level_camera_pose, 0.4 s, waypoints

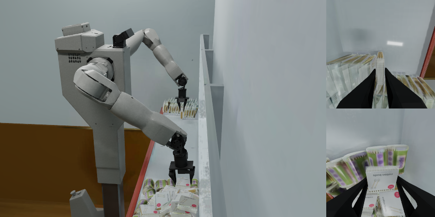R 91 801 1225, 12 99 -1, 98 -12 -16, 66. L 139 809 2196, -1 99 -15, -99 0 10, 23. Camera 876, 0 34 94, 100 0 0
R523700556512599499598488484066 L535702799499599485401500510023

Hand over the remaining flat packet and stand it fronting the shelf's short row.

R521695557511599499598489484061 L535699799498599485401500510022
